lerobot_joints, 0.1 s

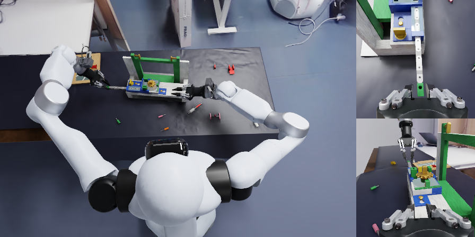R joints -6 36 -50 90 59 2 -38, 509 -31 113, 27 90 -34, 95 -30 -3, 23. L joints 135 57 -53 -45 -68 -27 70, 585 337 99, -8 -38 -92, -98 19 0, 25. Camera -28 -21 1167, 34 -2 -94, -9 -100 -1
{"right_j1.pos": -6.2, "right_j2.pos": 35.6, "right_j3.pos": -50.2, "right_j4.pos": 89.8, "right_j5.pos": 59.2, "right_j6.pos": 1.5, "right_j7.pos": -38.1, "right_grip.pos": 25, "left_j1.pos": 135.4, "left_j2.pos": 56.8, "left_j3.pos": -53.1, "left_j4.pos": -44.9, "left_j5.pos": -68.1, "left_j6.pos": -27.4, "left_j7.pos": 69.7, "left_grip.pos": 28}

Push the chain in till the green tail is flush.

{"right_j1.pos": -6.2, "right_j2.pos": 35.6, "right_j3.pos": -50.2, "right_j4.pos": 89.8, "right_j5.pos": 59.2, "right_j6.pos": 1.5, "right_j7.pos": -38.1, "right_grip.pos": 26, "left_j1.pos": 137.9, "left_j2.pos": 56.2, "left_j3.pos": -54.5, "left_j4.pos": -40.7, "left_j5.pos": -70.2, "left_j6.pos": -29.2, "left_j7.pos": 72.8, "left_grip.pos": 29}
